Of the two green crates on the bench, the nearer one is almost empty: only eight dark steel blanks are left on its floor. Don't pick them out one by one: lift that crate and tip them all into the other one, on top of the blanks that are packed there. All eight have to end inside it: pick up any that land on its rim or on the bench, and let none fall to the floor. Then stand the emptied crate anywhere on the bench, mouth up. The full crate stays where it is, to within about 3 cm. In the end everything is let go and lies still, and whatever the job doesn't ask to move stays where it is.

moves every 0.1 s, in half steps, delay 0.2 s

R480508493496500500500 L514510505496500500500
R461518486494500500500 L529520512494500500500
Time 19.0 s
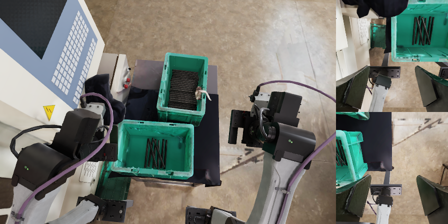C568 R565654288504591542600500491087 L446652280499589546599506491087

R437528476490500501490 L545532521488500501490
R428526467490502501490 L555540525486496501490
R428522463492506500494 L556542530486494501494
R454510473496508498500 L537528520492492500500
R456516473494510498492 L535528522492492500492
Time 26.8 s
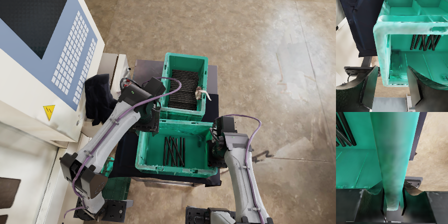C568 R548700271495600500600505493018 L476684301495600502599505489055

R525496492499500490490
R525496492499500490490
R522496493499500490490
R520496493499498490490
R516496495499500490490
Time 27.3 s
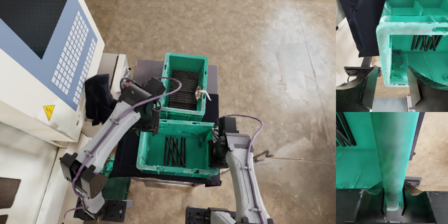C568 R549700271495600500600505493018 L476684301496600502599505489055

R512496495499500492490
R508498495498500494490
R508498495498500494490
R508498495
R506498494
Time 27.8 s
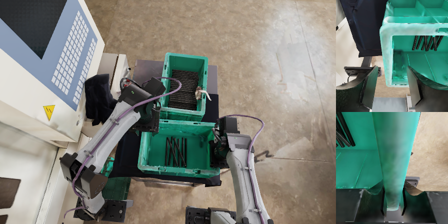C568 R550700271497600500600503493018 L476684301496600502599505489055

R506498496
R504500496
R504500496
hold
hold
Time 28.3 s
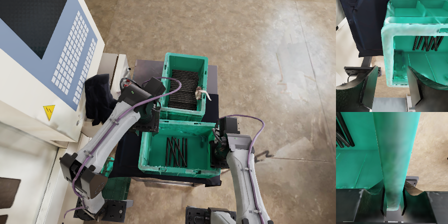C568 R551700270498600500600502493018 L476684301496600502599505489055

hold
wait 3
R498500500 L497500512
R496500500 L495500524
R496500500 L494524528500502500500
R494500502 L494548528
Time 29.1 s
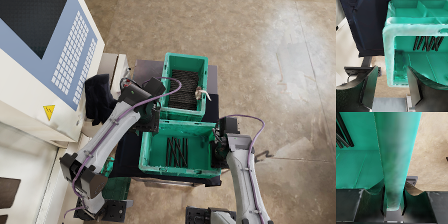C568 R551700270499600500600501493019 L476684301496600502599505489055

R494502502 L497576520496504502500
R494502502 L499588514496504502500
R494502502 L503578516
R492502503 L505566520
R492502503 L507548520504502496500
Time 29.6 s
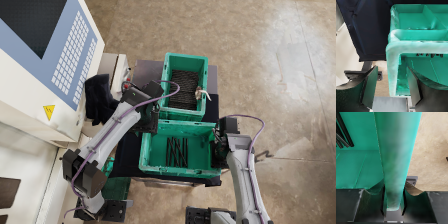C568 R551700270499600500600501493019 L474695302494600500599506489055

R490502503 L505534518
R490502503 L503520516504502498460
R490502503 L501514512502502498460
R490502503 L500510508500502500461
R490502503 L498508506500502500481
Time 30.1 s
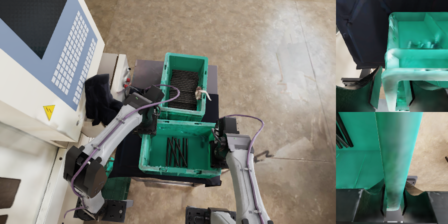C568 R551700270500600500600500493019 L475701304495600502599505488029

R490502503 L498508506500502500481
R492502503 L498508506500502502481
R492490501502500502490 L498498502502502500490
R494478500506500500490 L498488498504502496490
R499442492514500493490 L505462490515502489490
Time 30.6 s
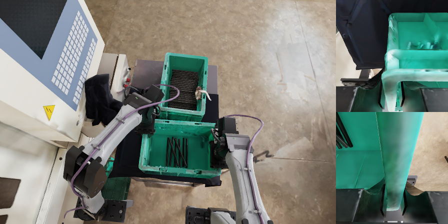C568 R551700270501600500600499493019 L475701304496600502599504489019

R503408486525500488490 L509434485523502483490
R509376483535498480490 L517406485534500476490
R511360489543498479490 L517382489544498475490
R514362493548494477490 L517382491546494473490
R518372497546494477490 L519392491546494473490
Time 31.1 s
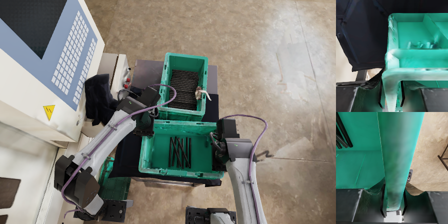C568 R553686267513599510599488492019 L477693302509599512599493488019

R522380501546492477490 L522400493546492475490
R526380508548492475490 L526400500548492475490
R527376520554490477490 L527388510552490475490
R528372528558488478490 L527376520558488478490
R529364548559484480490 L524362534560484478490
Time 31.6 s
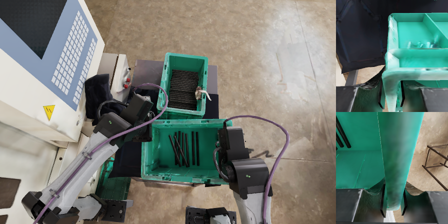C568 R556667263527592528596474493019 L481679296522593530597480490019

R528354564561482480490 L523352546562482478490
R525360576561482482490 L518350557561482482490
R523368586559480484490 L514352565563480484490
R513404579549482489490 L504384556553482489490
R506428570541484493490 L497406550545484493490
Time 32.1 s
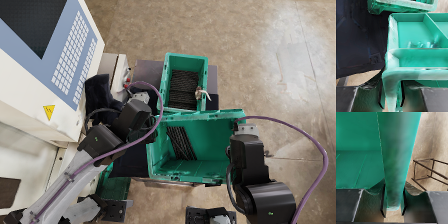C568 R561648264535580548593464492019 L487664297532581549595469489019

R498442564538486496490 L491418546540486497490
R496444562536486496490 L491420546538486496490
R496444560536488496490 L491420544538486496490
R496444560536488496490 L491420544538486496490
R496448558534488498490 L491426542536488496490
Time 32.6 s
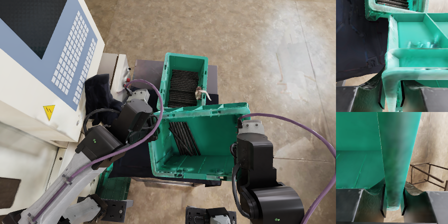C568 R563644266536577552592462492019 L488661298533578553594468490019

R497458552528490498490 L492440538530490498490
R495470544524492500490 L494456532524492498490
R496478534518494499490 L496468526520494499490
R496484526514494501490 L499476520516496499490
R497488518510496501490 L501484514510498499490
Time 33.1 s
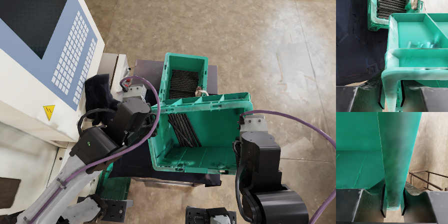C568 R563640271535571561592461492019 L487654301531572562594468490019

R495494510506498502490 L501492510506500500490
R496498506 L502498506
R496500502
R496500502
R496500500
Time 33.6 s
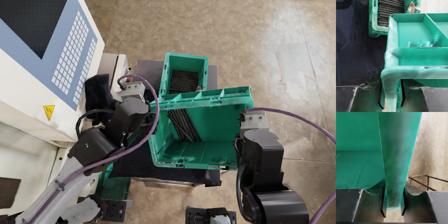C568 R563638274535568564592461492019 L487651303530568567594469490020

R496502500
R496488508504498500490 L502494506500500496490
R495476518506498496490 L501488514502498494490
R496452536511496491490 L502472528507496488490
R495432552513494487490 L503462540511496485490
R495432556513494485490 L505462544511496483490
R496434558515496485490 L509468549511496483490
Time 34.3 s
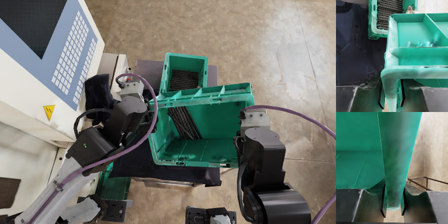C568 R563633277535564568591459492019 L486647306530564570594466490020

R498436560515496483490 L513472553509496481490
R500432566517496481490 L516472559511496479490
R501436578523492479490 L518476569515494477490
R503440584527492478490 L519480575518492475490
R505442586527490478490 L521484577520492475490
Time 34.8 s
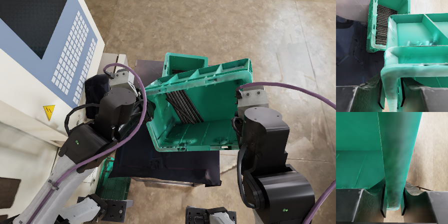C568 R562623288536557574588453494019 L485641313531555578592461492020

R504446598529488478490 L521492579522490473490
R503452608529486478490 L519496583522488473490
R501456608529484478490 L519498581522486475490
R501458614529484482490 L517496587521486477490
R501460618529482484490 L516492591521486479490
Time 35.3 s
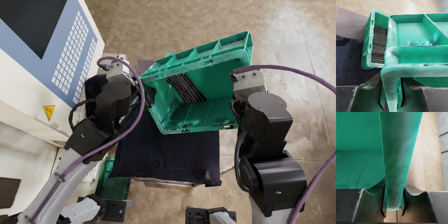C568 R562615301535542584583445493019 L485637325530540587588453492020

R498462620529480486490 L514490593523486481490
R496468622527482490490 L512494597521488483490
R495474620525482492490 L512496599519490485490
R493476616524482494490 L510494597517492485490
R493474612524482494490 L510492599519494487490
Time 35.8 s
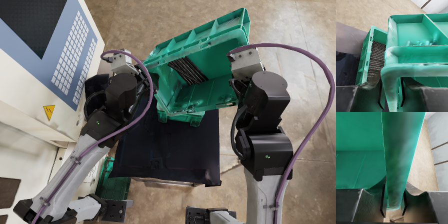C568 R564614321531531590580441492019 L487638341524529593586449494020

R491468610526484494490 L510482599521494487490
R492460600528484496490 L508474593521494487490
R492454598530484496490 L506468593523496487490
R492450598532484494490 L506464593525496486490
R491444588534484494490 L507460585527496486490
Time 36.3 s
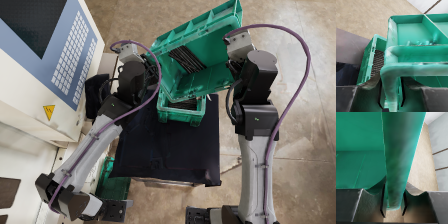C568 R567621340528530591580440495020 L488646356519529594586450498020

R490444592536482494490 L505460586529496486490
R490446596536482494490 L505462586529494486490
R489440587536482494490 L503458578529494486490
R486440591540478495490 L501456578535492486490
R486438593544476495490 L499452576539488486490
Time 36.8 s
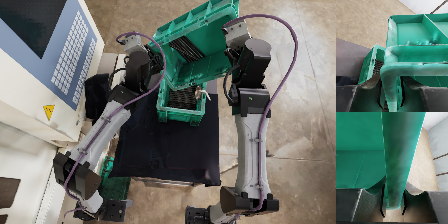C568 R568626356525525594580440495020 L490650371515524596586449499020

R485428579544476495490 L500446564539490486490
R481424585551472493490 L496444564543486485490
R478420589557468492490 L492442562549482485490
R475412573557470492490 L491434550547484483490
R473414574561466492490 L491440546551482483490
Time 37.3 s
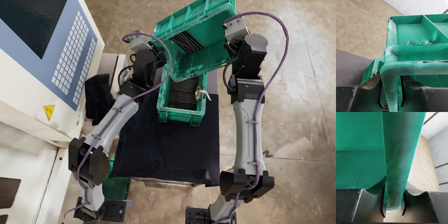C568 R570631370519519596581441496020 L490654381509515598587450500020

R471418576565462492490 L491446542555478483490
R470420568571458490490 L492452528561474482490
R469428554571456488490 L489466511561474482490
R464442526569458488490 L487488487557476482490
R460450505565460486490 L482502471553478479490
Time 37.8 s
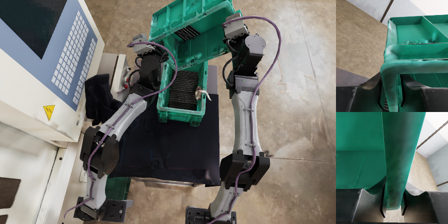C568 R570633385506500600581441495020 L489655390495494600586450501020

R460444496557466488490 L486496471543486481490
R471442488557468494490 L496480466543490489490
R483440481558468500490 L508466460542494497490
R485438479554472499490 L510462467538498498490
R493442478548476503490 L514458473532502502490
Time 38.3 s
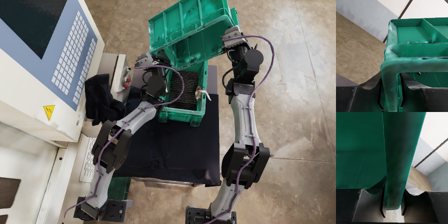C568 R569638389492482598580441496020 L488660387478475594584447505020

R499454478542482507490 L519462479528508508490
R509468481536486508490 L529468486521512513490
R513472481533488510490 L533470490519514515490
R517476483528490508490 L536478496515516515490
R523488485523492509490 L542486503511518519490
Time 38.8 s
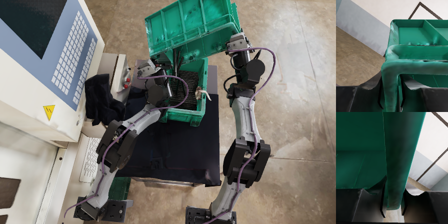C568 R568634388484465592584446494020 L487653381469461587584447506020

R529504490517496511490 L546498509507520520490
R532522496511496513490 L549510513503520522490
R532534500507498510490 L549524519497520522490
R530538504503498510490 L549534523495522520490
R526540506501500508490 L547542525493522518490
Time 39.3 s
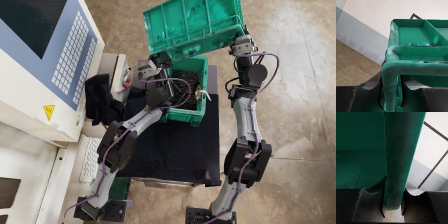C568 R569629385483454587586450491020 L487644378469451582587450503020

R526538508 L544544527491522515490
R526538508 L544546527491522513490
R524538507 L544546529491522513490
R522536507 L544546527491522513490
R518526507 L541542525491520511490
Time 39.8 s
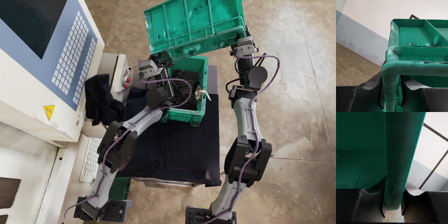C568 R570630385483453586587452491020 L488644378470450581587452502020

R510512503 L533532520493518510490
R502496498 L525518514496514508490
R494486496 L518510507498510506490
R490486497 L512508505498508506490
R488488497 L508508502498504504490
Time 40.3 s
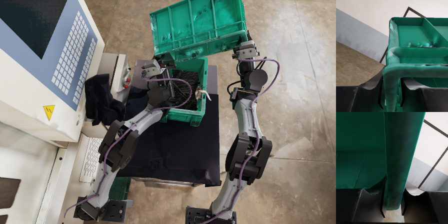C568 R574635386485454588588453490020 L492648381478452585589455498019

R486488497 L508508500
R486488497 L506506498
R488488497 L506506498
R492488498 L506506498
R492488498 L506506498
R492488498 L504506500
R492490498 L502506500
R492490498 L502506500
R492490498 L502506500
R494490498
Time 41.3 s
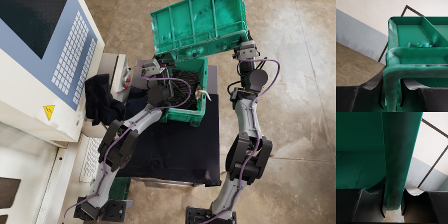C568 R575635386486454588588453490019 L492648382480452585589455496019

R494490498 L498504502
R494490498
R494490498
R493492478496502504490 L499492488494504506490
R493494459490504507490 L496482476487506511490
R492496431481510513490 L491464457479510517490
R490474409479512517490 L487432445475514520490
R488458409483512517490 L485418445477512519490
R486464409483512517490 L486422443477510519490
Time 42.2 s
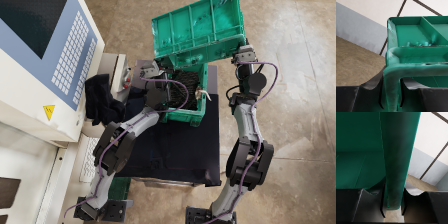C568 R574642379492465593590456491019 L491651377487462591592460496018

R485492413477510519490 L487446445471510520490
R487524425471508520490 L489478453467508522490
R487538427467508520490 L489492453462506524490
R483540423465506520490 L487494449460506524490
R483536423467506520490 L487494449462504524490
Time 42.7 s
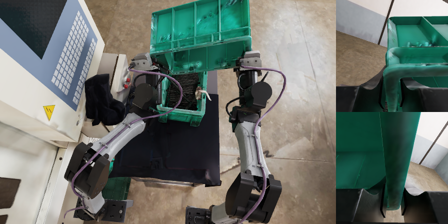C568 R573635362503474597592463487019 L489637367498471596594467491018

R479532419467504520490 L484492443462504524490
R477532418467504520490 L484490441462502524490
R477534422469504520490 L485492445464502524490
R477536420469502522490 L485494445464502526490
R473538418469502522490 L484498441464500526490
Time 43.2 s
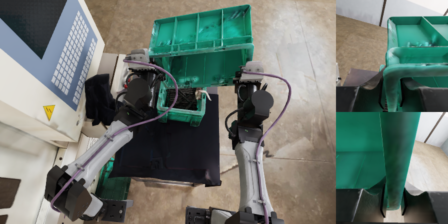C568 R570641344513499599595472487019 L488635356509495599597476490018

R473538422469500522490 L484500441464500526490
R469538420469500520490 L480502437464500526490
R467538420469498520490 L478504433466498524490
R467536420471498520490 L476506430466498524490
R465534416471496520490 L477506426468496524490
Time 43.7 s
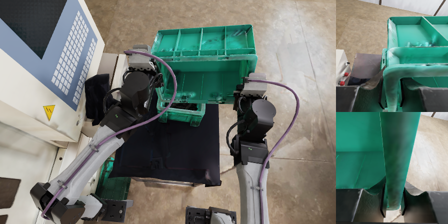C568 R568646329518518597597479486019 L488634348514515598598484488018

R465532416473496518490 L475506422471496522490
R465528418475496518490 L473506422473496522490
R465526418477494517490 L471504416475494520490
R465524418479494517490 L471502414477492521490
R467522420481492515490 L471502412481492519490
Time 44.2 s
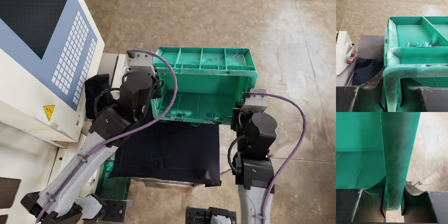C568 R565652309519540590598486486019 L486637334515537592599492487018

R467522420481492515490 L469504412481492519490
R467526422479492515490 L469508412481492517490
R467528424479492515490 L469510416481492519490
R467534426473492516490 L469520420475492518490
R467538426467492518490 L469526424469492520490
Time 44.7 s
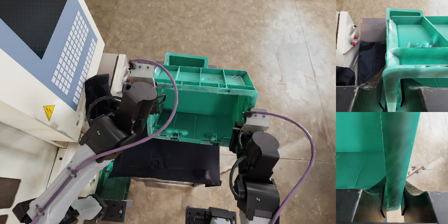C568 R562655292518551584598490485019 L485638321513549586599497487019

R468534438467492516490 L470526436471494518490
R470540436459492515490 L476542442463494518490
R472552430451494517490 L479560445455496517490
R474560430443496516490 L481578451449498519490
R476566434439496518490 L481590453445498519490
